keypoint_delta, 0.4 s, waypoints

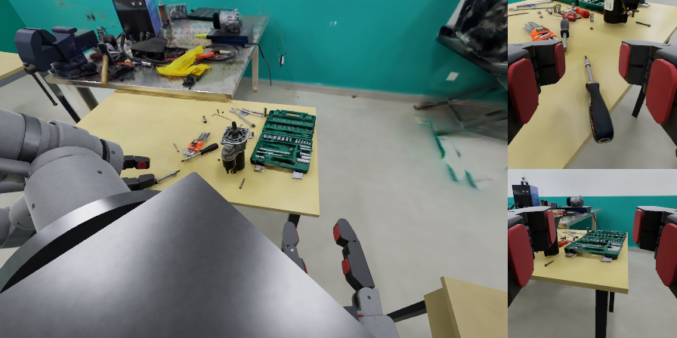R 138 472 233, -6 -3 100, 100 1 6, 106. L -390 604 529, 84 34 42, 44 5 -90, 76. Base. Head 46 48. Camera 677, 0 75 67, 100 0 0

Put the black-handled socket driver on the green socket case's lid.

R500500500504500500495500500 L501506499502501499497500506 B500500500
